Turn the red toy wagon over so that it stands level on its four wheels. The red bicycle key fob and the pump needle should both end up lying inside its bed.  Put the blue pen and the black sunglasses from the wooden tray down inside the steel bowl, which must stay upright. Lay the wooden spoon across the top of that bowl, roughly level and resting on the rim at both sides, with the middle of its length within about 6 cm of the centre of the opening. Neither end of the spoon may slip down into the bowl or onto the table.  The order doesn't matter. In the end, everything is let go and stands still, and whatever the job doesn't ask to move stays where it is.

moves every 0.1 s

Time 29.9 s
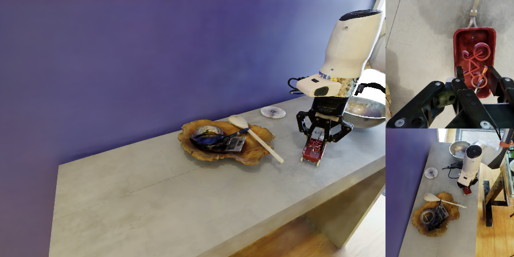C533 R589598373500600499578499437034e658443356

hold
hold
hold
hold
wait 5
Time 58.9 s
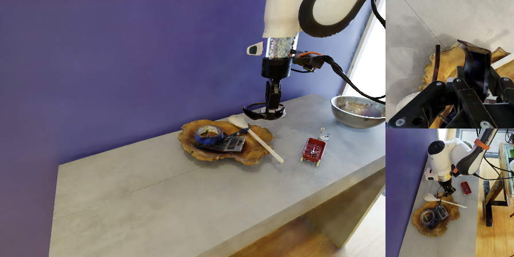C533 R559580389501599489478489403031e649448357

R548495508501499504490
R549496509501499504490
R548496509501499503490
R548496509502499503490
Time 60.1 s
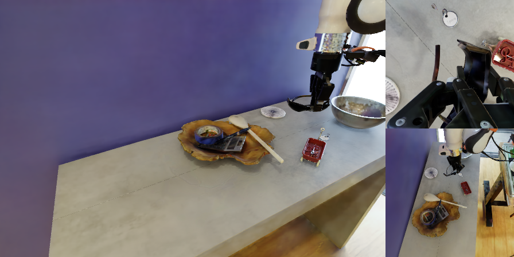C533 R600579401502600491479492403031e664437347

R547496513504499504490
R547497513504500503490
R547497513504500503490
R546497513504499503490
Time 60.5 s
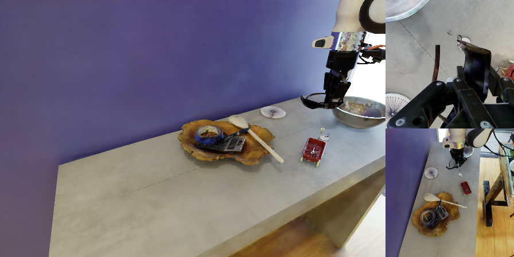C533 R612579405501600492479493403031e667435344

R546497514504499503490
R546497514504499503490
R546497514504499503490
R545497514504499503490
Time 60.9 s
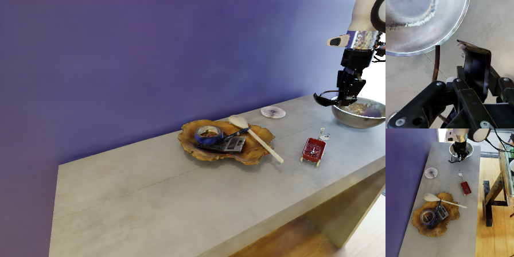C533 R628579410502600494479494402031e670433341

R545497514504499503490
R545497514504499503490
R545497514504499503490
R545498514504500503490
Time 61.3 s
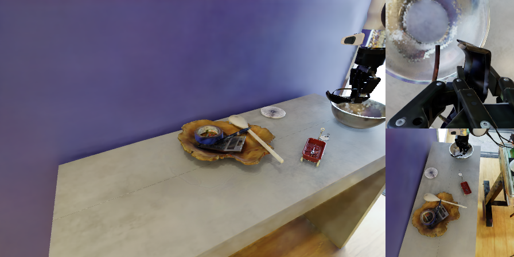C533 R640579414502600495479495402031e673433340

R545500514504500503490
R544503514504499502490
R544507514505499502490
R541515513505499502490
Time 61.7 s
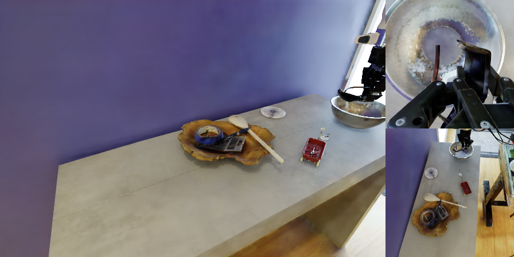C533 R653580418501600496478497402031e676432340

R538523513504498502490
R527534510503498502490
R517539508503498502490
R508536506502498502490
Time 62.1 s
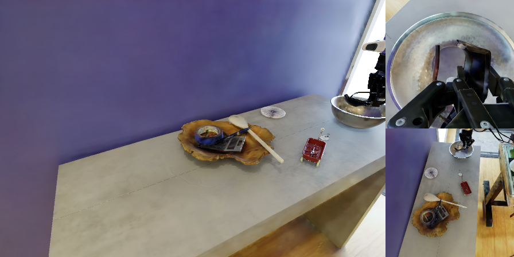C533 R663587420501600498479499402031e678435347

R503533505502499502490
R501527506
R500523507
R499520508
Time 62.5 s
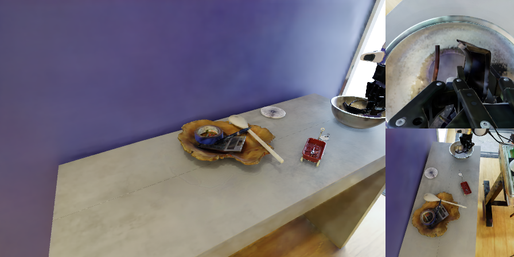C533 R664595419500600498480498402031e679438354

R498517508
R498515507
R499511507
R499511507
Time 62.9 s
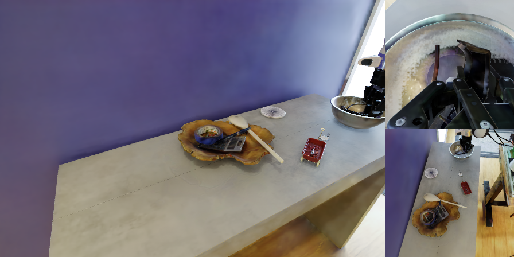C533 R663598419500600498480498402031e679440357

R500511507503500501490
R500510506503500501490
R500509506
R499508506
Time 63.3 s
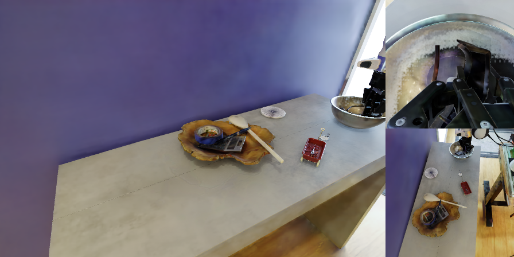C533 R664600419501600498480498402031e679441359

R499506506
R499504506
R500503506
R500503506
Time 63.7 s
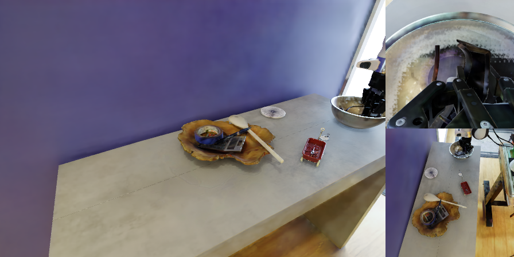C533 R663601420500600499480499402031e679442360

R500503504
R500503502
hold
hold
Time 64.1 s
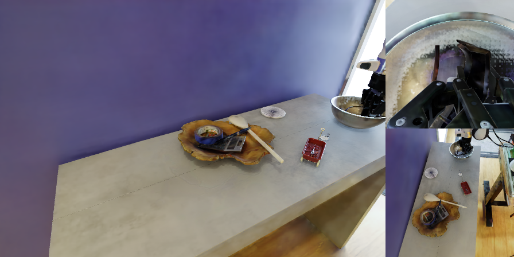C533 R663602421500600500480500402031e679442361

hold
hold
hold
R500498500500500500516
R500498500500500500516
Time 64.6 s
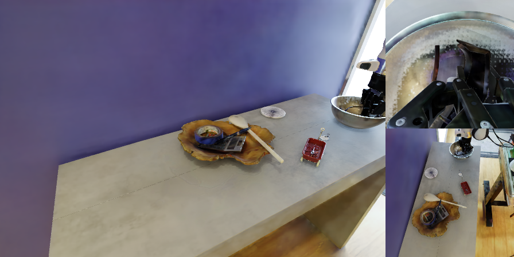C533 R663602421499600500480500402035e679442361

R500497500500500500516
R500496500500500500508
R500482499
R500467499
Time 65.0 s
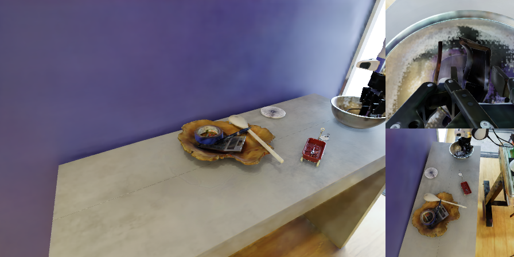C533 R663601422499600501480501402047e679442359

R497455497
R495447493
R484452487498497499500
R475460481498495499500
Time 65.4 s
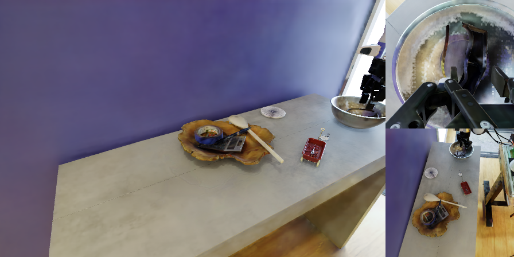C533 R660590424500600502479502402047e678437351

R466473477498493500500
R460482475498493500500
R458489475497493500500
R457493476497494500500
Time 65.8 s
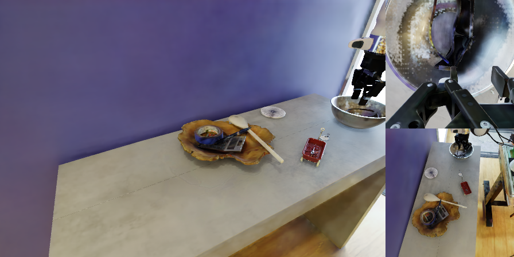C533 R647584420500600503488502401047e675434345

R457495478497495500500
R457496480497496500500
R456496482498496500500
R456497484498495499500
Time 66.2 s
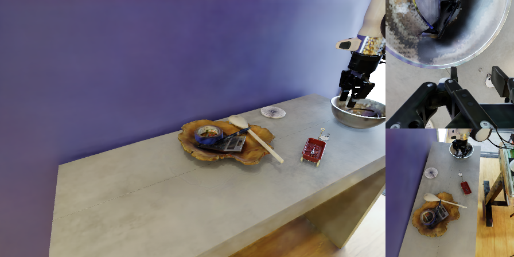C533 R633583415499600503493502400047e671434344

R456498485498495499500
R456500485497494499500
R456502486497494499500
R455503487497494499500
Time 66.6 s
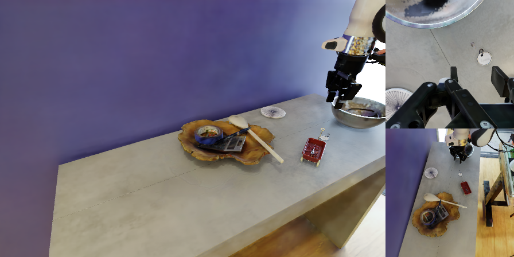C533 R619582411498600503500503400047e668435344

R455504488497494498495
R455504488497494498500
R454504488497494498500
R454503488497494499500
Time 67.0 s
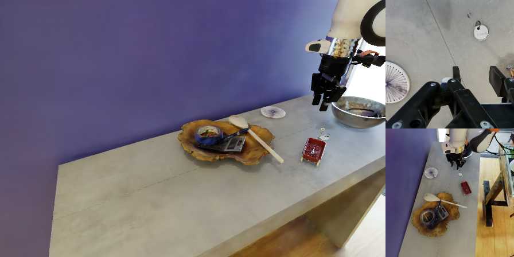C533 R604582408499600502506503400041e664437347

R454503488497494499500
R455503488497494498500
R455503488498494498500
R454504488498494498500
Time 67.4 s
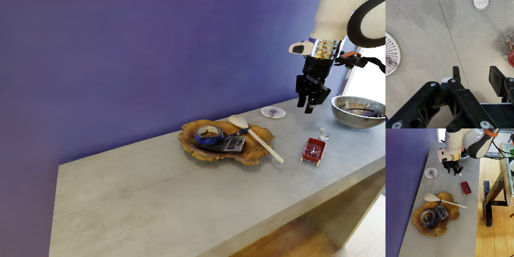C533 R590582404498600502513503401041e660439350

R454504488498494498500
R454504488497494498500
R454504489497494498500
R453504489498495498500
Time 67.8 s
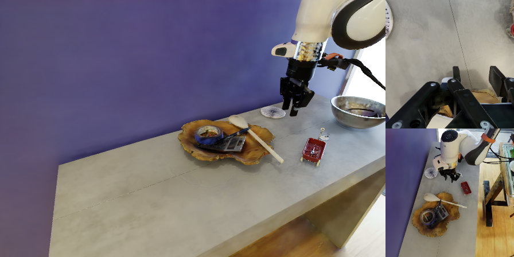C533 R578583401498600502518502402041e655442352

R453504489498495498500
R453504489498494498500
R453504489498494498500
R453503490498494498500
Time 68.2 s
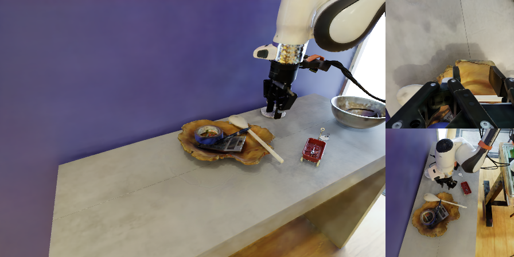C533 R562583397498600502525503403041e648447355

R453503489498494498500
R453504489498494498500
R467504493498496498500
R469504493498496498495
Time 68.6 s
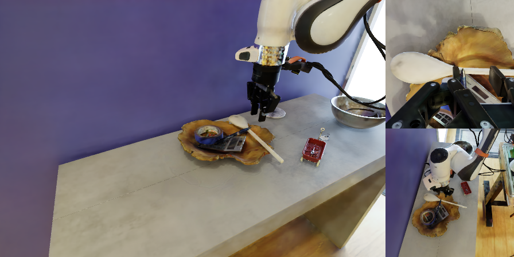C533 R549583394498600502530503405041e642452357

R472503495498497497495
R473502495498497497500
R480502495498497498500
R482502495498498498500
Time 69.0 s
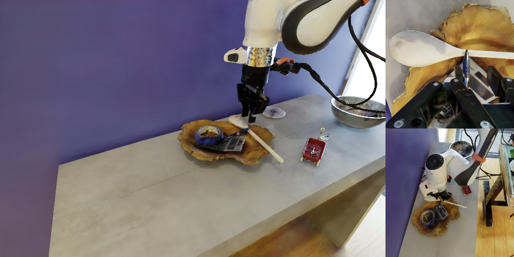C533 R542584393498600501533502406036e638456358

R486502496498498498500
R487501496498498498500
R488501496499498498500
R489501496499498498500
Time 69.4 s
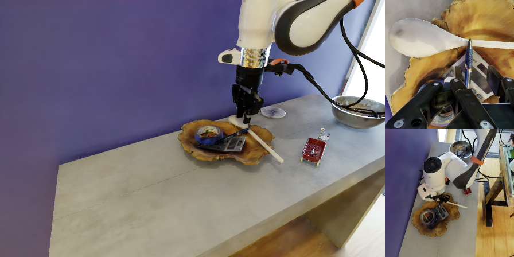C533 R538584393498600501534502406036e636458359

R490501495499498498500
R491501496498498497500
R491501496498498497500
R493500497499498498500
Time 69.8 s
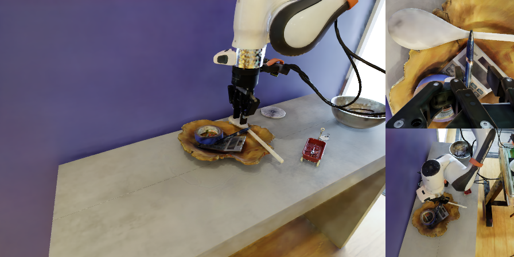C533 R535584392498600501536502407036e634460359

R496500497
R499500498
R501500498
R501500498
R501500498
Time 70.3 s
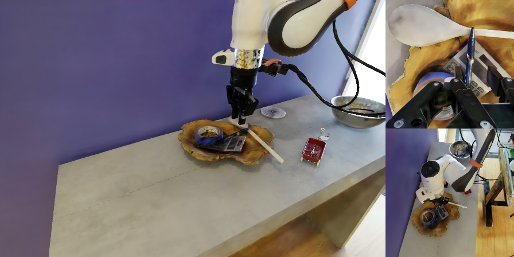C533 R534584392498600501536502407036e634460359

R501500498
hold
hold
hold
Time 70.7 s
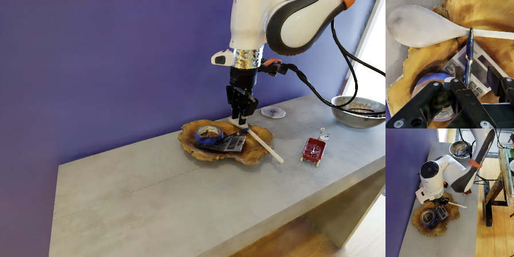C533 R534584391500600501536501407036e633461359

hold
hold
hold
hold
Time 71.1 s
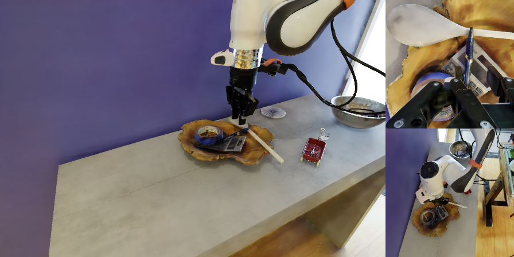C533 R534584391500600501537501407036e633461359

R501510499
R501519499499499500500
R501523499
R499524501
R497521503
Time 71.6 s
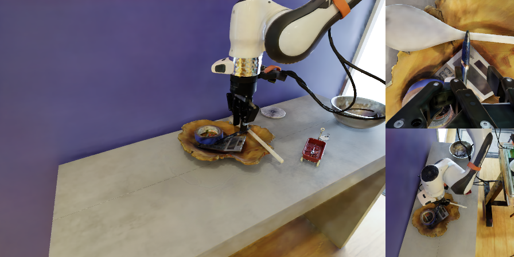C533 R535590390502600498538498407036e632464360

R496518505
R496515505
R495512505
R495511504
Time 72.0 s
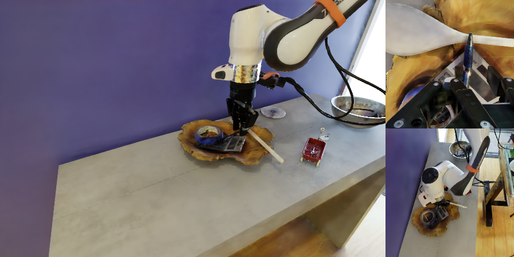C533 R536594390502600498538497407036e631466362

R495509504
R495508504
R496507504
R496506504
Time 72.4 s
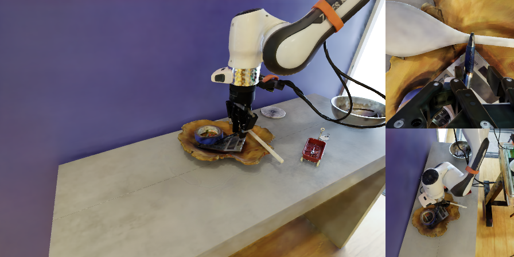C533 R535596390501600498538497408036e630467362

R496504504
R496503504
R496503504
R496502504
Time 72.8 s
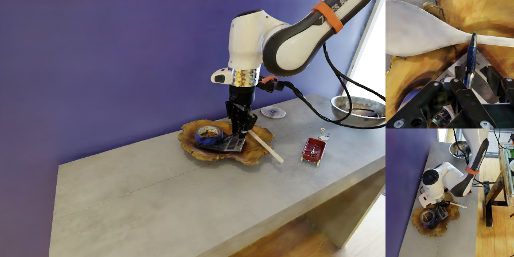C533 R535597390501600498538498408036e630468362

R497502503
R499502502
hold
hold
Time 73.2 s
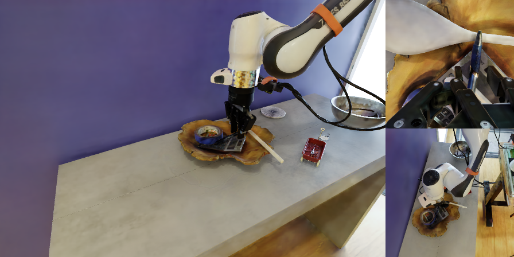C533 R534597391500600500539500408036e629468362

hold
R501500499500501500464
R501500499500500500464
R501500499500500500467
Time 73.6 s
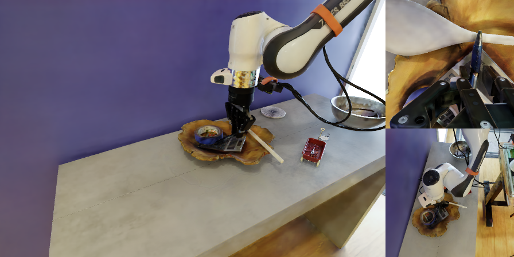C533 R534597391500600500538500407020e629468362

R501500499500500500476
R501500499500500500486
R501500499500500500490
R501500499500500499490
R501500499500500499490
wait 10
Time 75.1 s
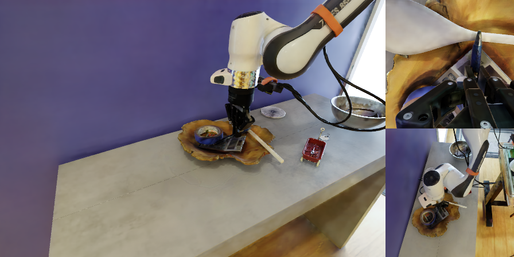C533 R534598391500600500538500407011e629468362

hold
hold
hold
hold
R500485500
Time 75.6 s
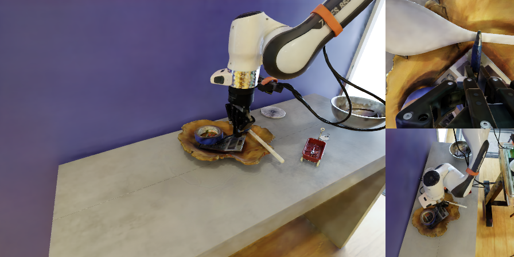C533 R534597391501600500538500407011e629467361

R500470500
R505458502
R509450503499501502490
R522456505498503502490
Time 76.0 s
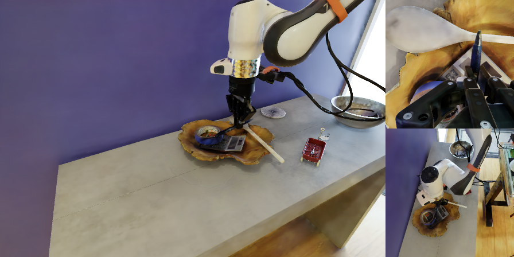C533 R535589393502600502537501407011e632463360

R535465506497504502490
R545476507497504502490
R549484507497504502490
R549488506498504503490
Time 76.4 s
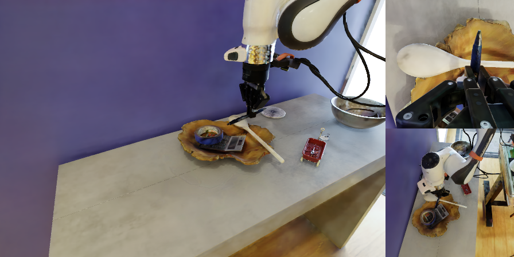C533 R546583397503600502532500405011e638456359

R547491505498504504490
R546492505498504504490
R545492506498504505490
R544492507499504505490
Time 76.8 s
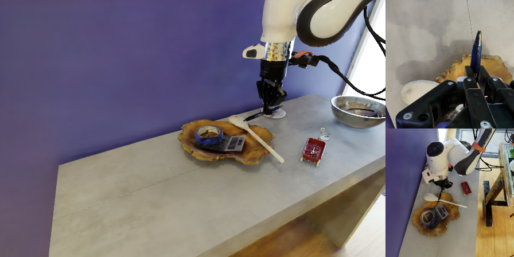C533 R562582401504600500525499403011e646450357

R544492508499504505490
R545492509500504505490
R544492509500504505490
R544493510500504505490
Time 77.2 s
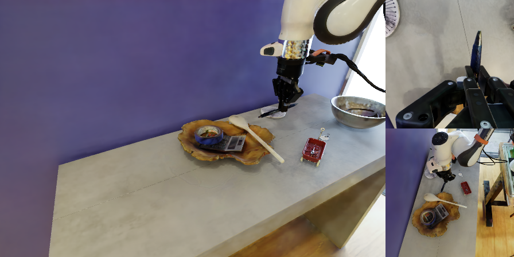C533 R576582405504600499519499402011e653445356

R544493510500505505490
R544493511501505505490
R543493511501504505490
R543493511501504504490
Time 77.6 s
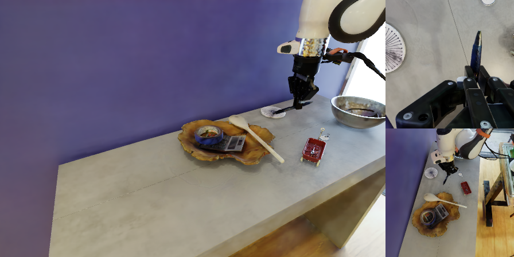C533 R590582409504600499513498401011e658442353

R543493511501504504490
R542493512501504505490
R542493512502504505490
R542493513502505505490
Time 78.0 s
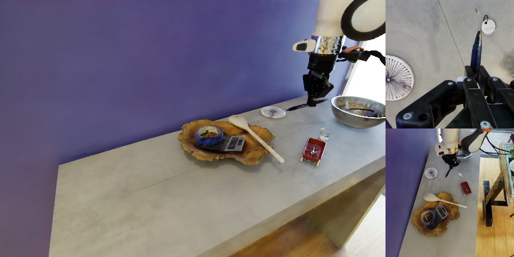C533 R602582413504600498508498400011e662439351

R542493513502505504490
R542494513502505504490
R542494513502504504490
R542494514502504504490
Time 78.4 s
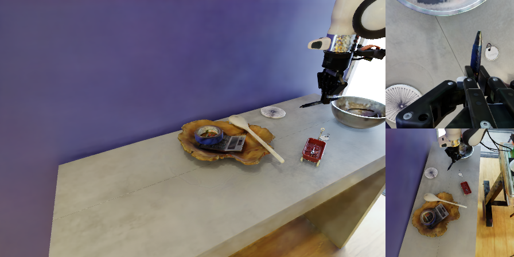C533 R618582417504600498500498400011e667437349

R541494514502504504490
R541494515503504504490
R541495515503504504490
R541495515503504504490
